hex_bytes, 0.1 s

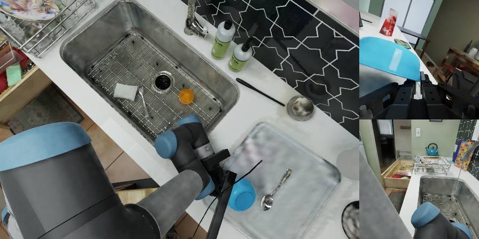R 149 753 -107, 41 14 -90, -82 -37 -43, 7. Camera 1055, 0 98 22, 100 0 0

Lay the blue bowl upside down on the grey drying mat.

7D77FA80B7FB7FE7F4FFB
